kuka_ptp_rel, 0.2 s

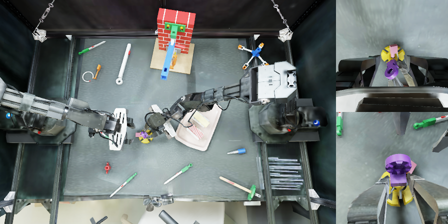R joints -7 30 23 -65 -37 37, -59 68 39, -47 73 -50, 84 54 1, 21. L joints -11 -2 39 3 37 171, -62 123 70, -2 -26 -97, 100 -8 0, 40. Camera -165 -10 877, 23 -1 -97, -1 -100 1

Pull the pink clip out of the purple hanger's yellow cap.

R: GRIP(0.0)
L: PTP_REL {A1 0.43, A2 0.94, A3 0.09, A4 -0.54, A5 -0.56, A6 0.02}
L: GRIP(40.2)
